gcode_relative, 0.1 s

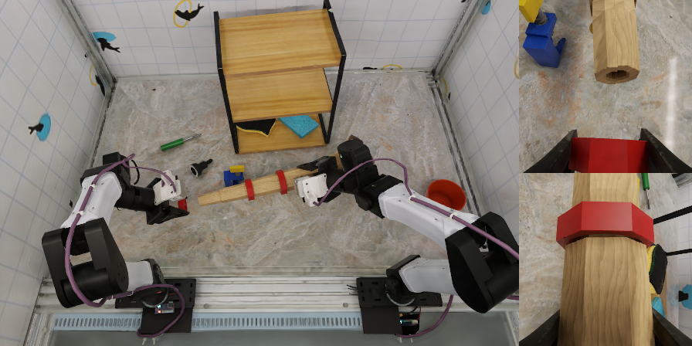R 273 -78 125, 43 69 -58, 68 17 71, 54. L 203 237 107, 15 -70 -70, -98 -21 0, 43. Camera -179 5 951, 49 3 -87, 0 -100 -4

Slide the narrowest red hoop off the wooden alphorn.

T1 G91 G1 X0.0 Y0.0 Z0.0 A0.0 B0.0 C0.0 S41.2
T2 G91 G1 X-0.2 Y-0.4 Z0.3 A0.0 B0.0 C0.0 S33.0
